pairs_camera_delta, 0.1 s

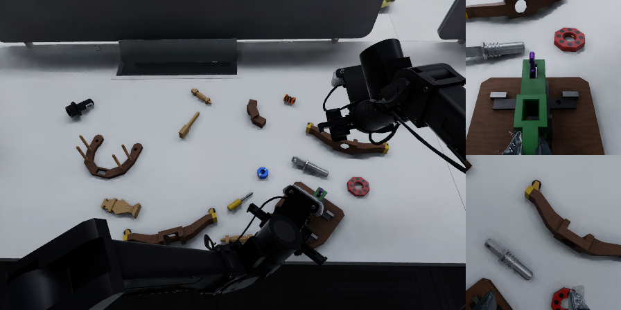R 234 -55 676, -7 14 99, 98 -18 9, 52. L 142 127 681, 58 -28 76, 76 54 -38, 10. Camera 707, -3 -54 -84

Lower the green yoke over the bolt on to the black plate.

R: position x=+0 y=+0 z=+0 grip=+1 | L: position x=-1 y=+5 z=+6 rotation rx=-0.1 ry=-0.1 rz=+0.7 grip=-10
